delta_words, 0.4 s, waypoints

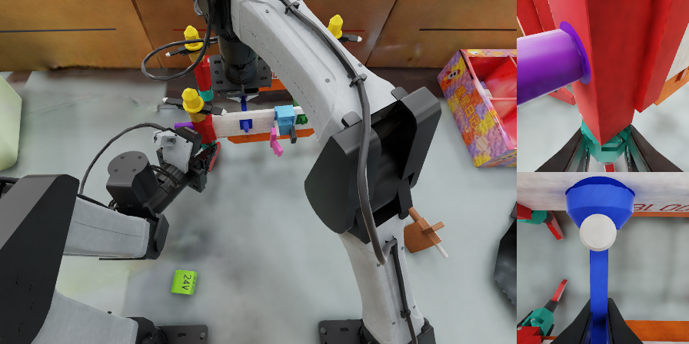R -33 401 367, -2 97 25, 99 -1 12, 10. L -113 472 289, 48 25 84, 87 2 -50, 30. Camera 553, 0 90 43, 100 0 0

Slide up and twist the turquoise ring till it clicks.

R right 1 away 1 tipaway 0 close 10 L right 1 up 2 near 1 tipaway 1 ccw 20 tipright 1 close 30
